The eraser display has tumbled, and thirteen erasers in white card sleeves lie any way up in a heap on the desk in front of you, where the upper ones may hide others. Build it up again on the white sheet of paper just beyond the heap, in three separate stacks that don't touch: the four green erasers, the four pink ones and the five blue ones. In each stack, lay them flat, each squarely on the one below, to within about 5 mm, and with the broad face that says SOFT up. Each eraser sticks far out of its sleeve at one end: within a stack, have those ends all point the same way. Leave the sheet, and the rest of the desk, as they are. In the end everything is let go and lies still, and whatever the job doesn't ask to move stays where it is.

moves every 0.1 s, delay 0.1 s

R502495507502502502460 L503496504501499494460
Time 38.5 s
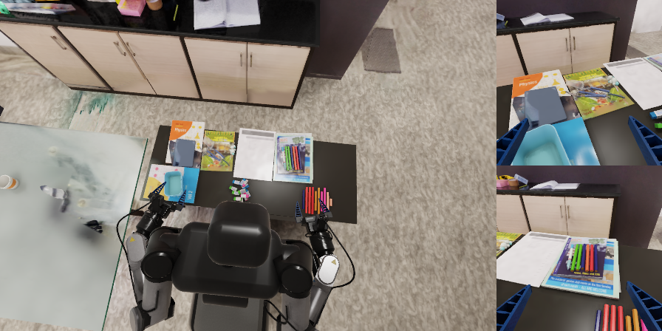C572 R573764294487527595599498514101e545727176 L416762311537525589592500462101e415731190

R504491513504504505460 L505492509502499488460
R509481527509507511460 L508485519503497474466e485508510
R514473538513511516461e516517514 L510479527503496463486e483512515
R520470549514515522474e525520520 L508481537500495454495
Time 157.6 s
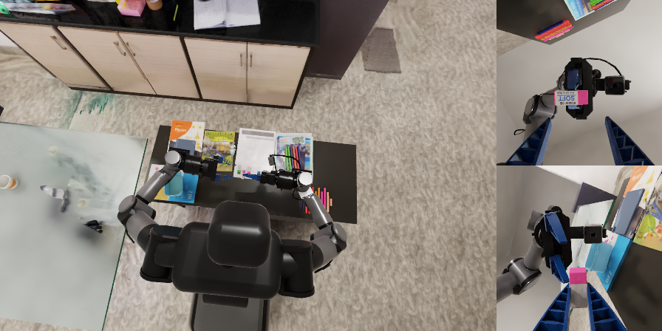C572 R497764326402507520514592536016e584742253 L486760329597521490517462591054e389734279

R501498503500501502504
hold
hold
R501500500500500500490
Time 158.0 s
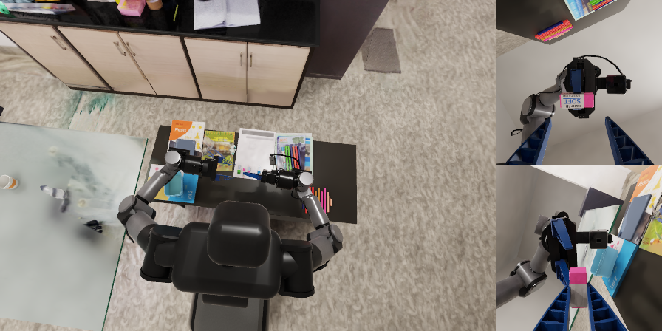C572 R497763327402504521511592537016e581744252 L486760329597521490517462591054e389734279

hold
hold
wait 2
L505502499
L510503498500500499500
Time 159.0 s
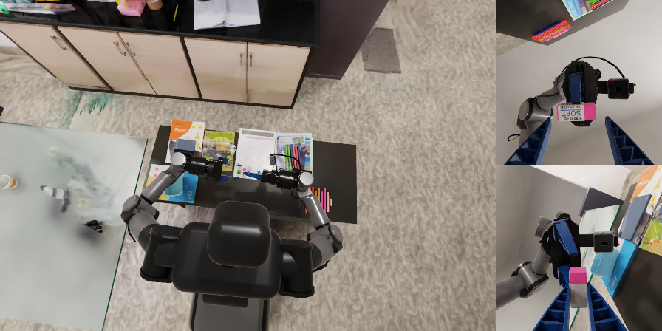C572 R497763327402504521511592537016e581744252 L492762329598520491516461591054e391737280

L510502498
L505501498
L502501499499500500479
L502501499499500500479
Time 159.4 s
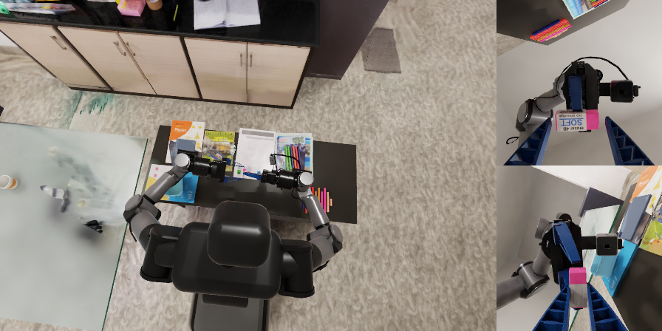C572 R497763327402504521511592537016e581744252 L496762328598520491516461591046e393738280

L501501499500500499488
L501500499500500499491
L501500499500500500491
L501500500500500500491
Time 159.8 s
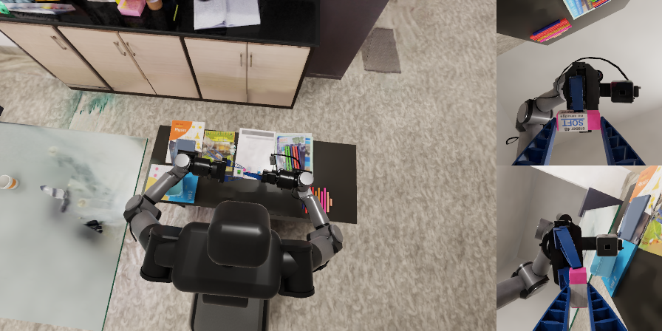C572 R497763327402504521512592537016e581744252 L496763328598520491516461591043e393738280

R499499500500500500504
hold
R499499500500499500490
hold
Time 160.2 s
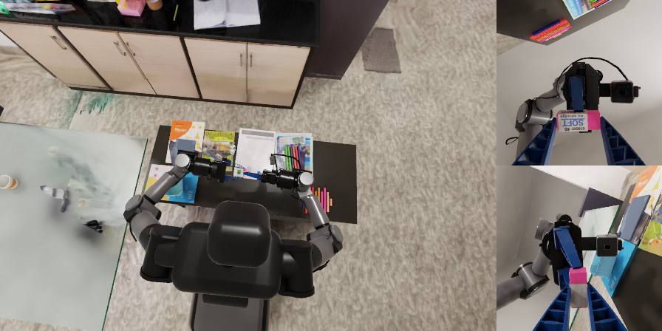C572 R497763327402504521512592537016e581744252 L496763328598520491516461591043e393738280

hold
R499499499500500500504
hold
R499500499500500500490
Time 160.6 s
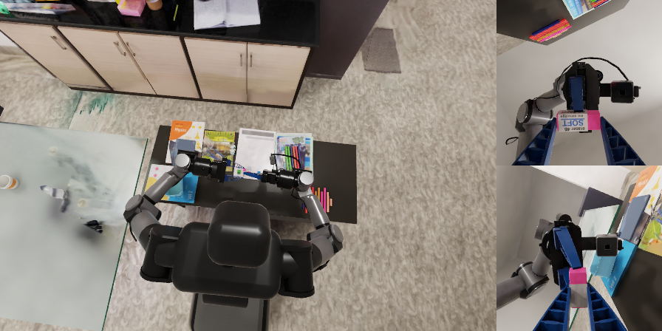C572 R498763327402504521512592537016e581744252 L496763328598520491516461591043e393738280

hold
hold
R499500500500499500514
R500500500500499500514
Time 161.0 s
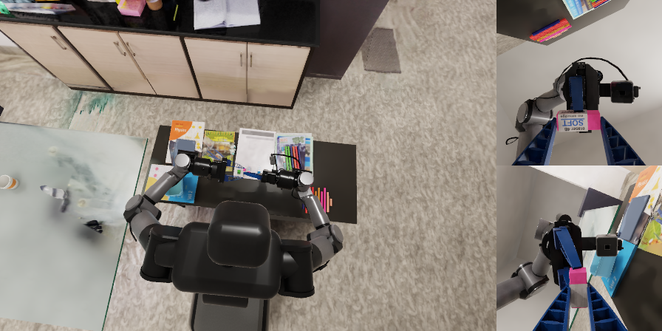C572 R497763327402504521512592537017e581744252 L496763328598520491516461591043e393738280

R504499499500500500511
R509501500
R522501499 L497500501501500501490
R534500498 L494500501503501501490
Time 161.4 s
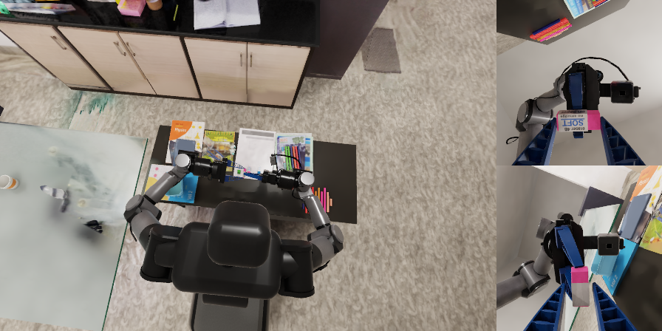C572 R499763326402504520511592537029e582743252 L496763328598520491516461590043e393738280

R549502499 L494505504515504505490
R557502498 L494509507525506508490
R563503499e509492498 L499513509535511512490
R565502499e507492503 L503518510542515514490
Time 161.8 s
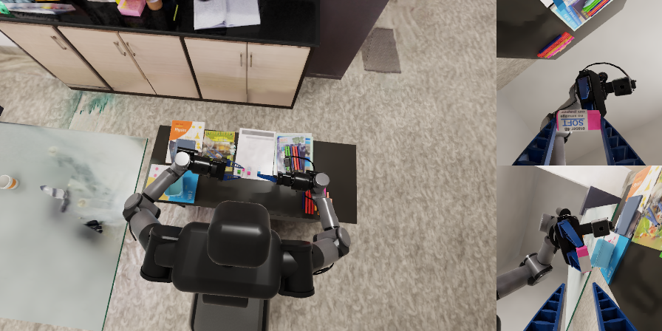C572 R521763323402504519511592537029e587739250 L494766330594533490530435570043e394736284

R562501501 L506518511544519515490e513495518
R557500502 L506519511543522516490e515496518
R540499502 L508516511541526515490
R526499503 L507517510539528515490
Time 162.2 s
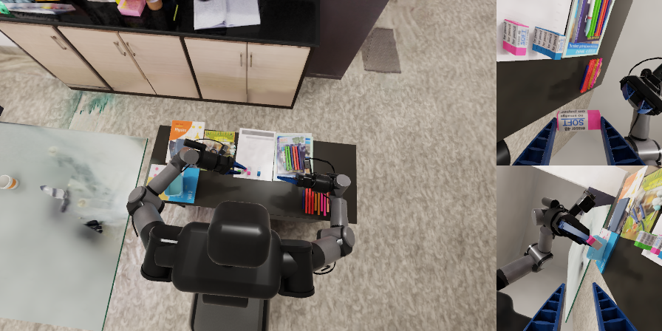C572 R540763321402504520511592536029e589736253 L496773334583555491556418514043e398733290

R513499502 L507519511537531516490
R506499502 L507520511535533516490
R502499501 L507519511532535516490
R502499501 L506519510530537517490
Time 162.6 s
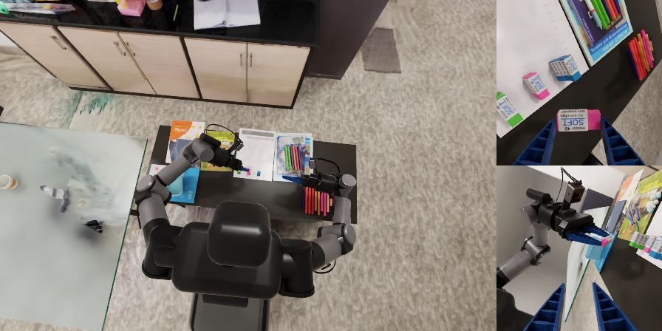C572 R544763322402504521512592536029e590734255 L499781338565576493561442445043e408728300

L506518511528539517490e538489519
L506518511525541517490e541491516
L507517510520539516490
L506516510517538516490
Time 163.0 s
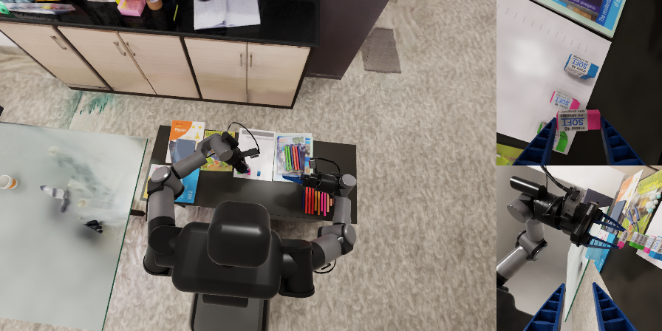C572 R545763322402504521512592537029e590734255 L502789342542591495523484404043e422723307

Re504495501 L504512508511527511490
Re504495501 L503507505506516507490
R500503498 L499504503503507504490
hold
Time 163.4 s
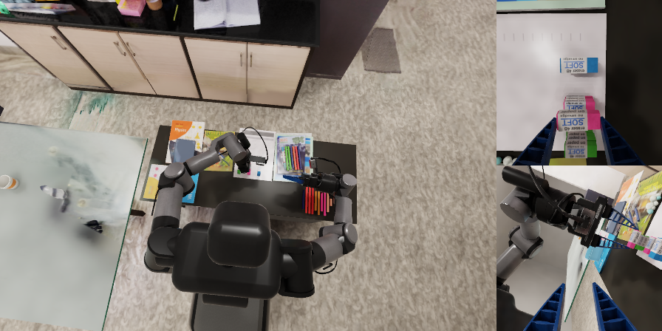C572 R545763322402504521512592537029e591733255 L504794344527596497488500401043e433719309

hold
hold
hold
hold
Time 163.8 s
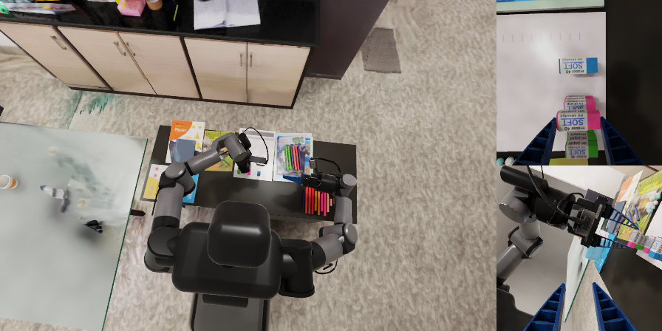C572 R545763322402504521512592537029e591733255 L504794344527596497488500401043e434719309

hold
L498504500
L497508500
L497516499
